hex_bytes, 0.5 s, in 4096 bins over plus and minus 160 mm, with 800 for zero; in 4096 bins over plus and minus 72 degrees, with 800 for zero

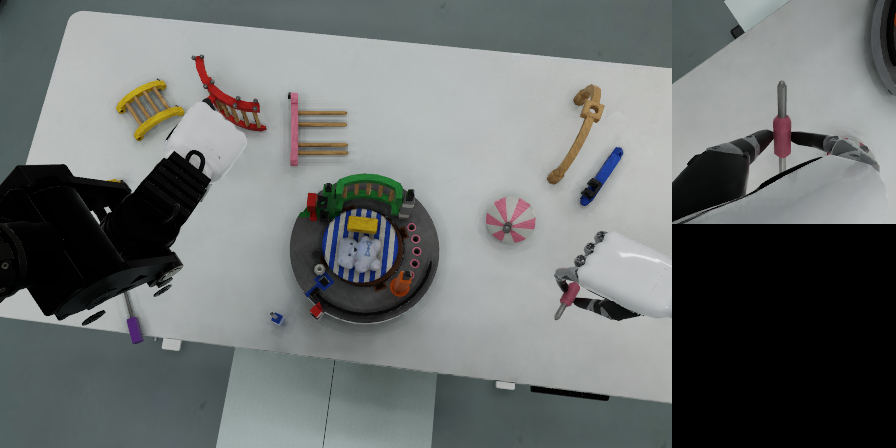R 310 695 109, -32 94 -12, -72 -16 68, 13, tips -25 137 200, -32 170 214, -39 127 163, -60 130 156, -82 134 150. L -176 652 278, -14 99 0, 44 6 90, 31, tips 28 113 189, 30 180 200, 37 127 148, 58 132 142, 80 136 135. Camera 773, -1 96 29, 100 1 0

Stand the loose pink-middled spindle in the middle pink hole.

7FF8077EF7F77F8806FFF8008008008008008008008008008008008008008008008008008008008008009CD800800800800800800800800800800800800800800800
